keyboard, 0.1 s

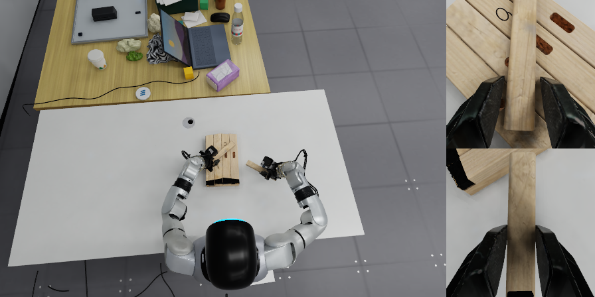R 157 1056 348, -51 81 29, 51 2 86, 24. L -39 1082 412, 50 74 46, 69 -2 -72, 33. Camera 1132, -1 92 39, 100 1 0

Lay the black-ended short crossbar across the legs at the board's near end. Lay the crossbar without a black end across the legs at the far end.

R> x11 L> r3 z2
